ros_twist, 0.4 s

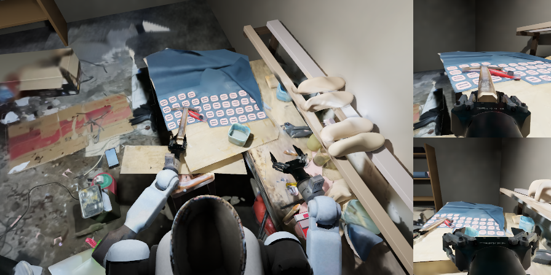R 420 -329 236, 94 25 -25, 26 -97 1, 103. L 627 107 21, 94 -18 -28, -19 -98 0, 40. Camera -25 4 1171, 48 -2 -88, -5 -100 0

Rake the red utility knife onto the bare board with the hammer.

right_twist: {linear: {x: 0.000, y: 0.000, z: 0.000}, angular: {x: 0.00, y: 0.00, z: 0.00}}
right_gripper: {position: 0.103}
left_twist: {linear: {x: -0.135, y: -0.041, z: -0.001}, angular: {x: 0.01, y: 0.00, z: -0.19}}
left_gripper: {position: 0.000}
